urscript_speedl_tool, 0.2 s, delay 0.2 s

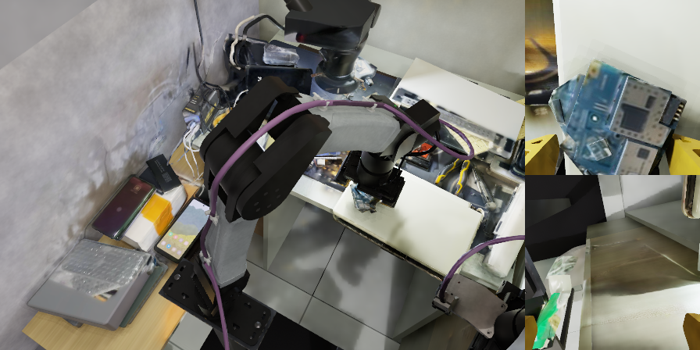R 325 584 99, 7 99 12, 63 -14 77, 93. L 209 645 390, 10 98 16, 86 -1 -50, 66. Camera 868, 0 83 55, 100 0 0

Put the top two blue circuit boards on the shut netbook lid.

speedl(in_tool([0.000, 0.000, 0.000, 0.00, 0.00, 0.00]), a=5) # right
rq_move(0) # right
speedl(in_tool([-0.003, 0.008, 0.019, 0.00, 0.01, -0.01]), a=5) # left
rq_move(85) # left
